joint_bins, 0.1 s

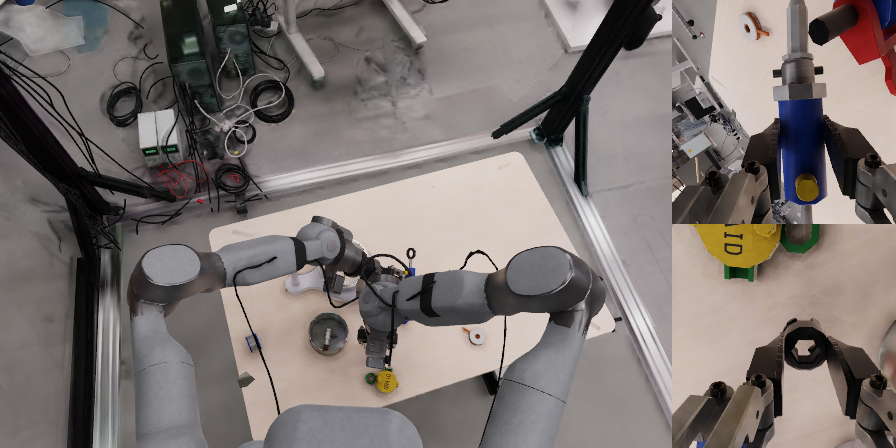R joints 41 70 -110 105 -2 5 -44, 355 -87 47, 0 0 -100, 7 100 0, 29. L joints -20 -72 85 -72 43 -31 -7, 500 -167 123, 0 -79 -62, 35 58 -73, 26. Camera 35 15 1315, 46 1 -89, 6 -100 2

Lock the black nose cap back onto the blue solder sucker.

128 121 129 134 120 122 131 0 123 134 131 117 122 135 137 0
